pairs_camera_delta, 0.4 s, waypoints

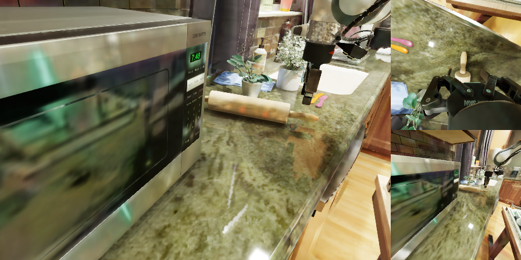R 326 -90 790, -7 89 46, -31 42 -86, 87. Camera 349, 7 -88 -46

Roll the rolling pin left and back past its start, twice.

position x=-10 y=+27 z=+17 rotation rx=-0.1 ry=+0.1 rz=-0.1 grip=-51
